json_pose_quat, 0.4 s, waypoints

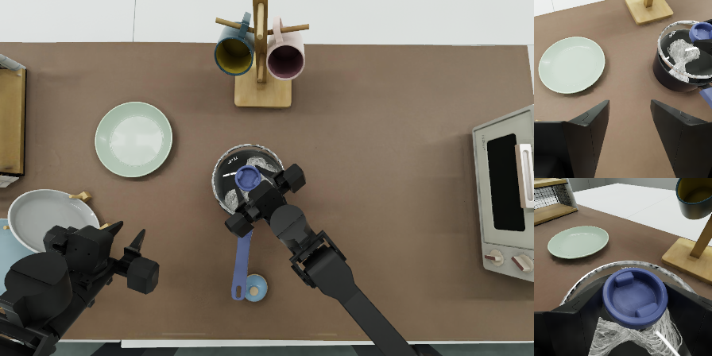R 532 38 138, 69 59 -43, 64 -77 -1, 53. L 427 252 216, 61 -22 -76, -34 -94 0, 41. Camera 465 -2 749, 11 0 -99, 0 -100 0
{"right": {"position": [0.532, 0.038, 0.138], "rotation": [0.189, -0.795, -0.286, -0.500], "gripper": 0.053}, "left": {"position": [0.427, 0.252, 0.216], "rotation": [0.058, 0.925, -0.162, 0.339], "gripper": 0.041}}

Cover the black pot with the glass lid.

{"right": {"position": [0.526, 0.038, 0.137], "rotation": [0.187, -0.796, -0.284, -0.501], "gripper": 0.012}, "left": {"position": [0.427, 0.253, 0.216], "rotation": [0.060, 0.924, -0.165, 0.338], "gripper": 0.042}}
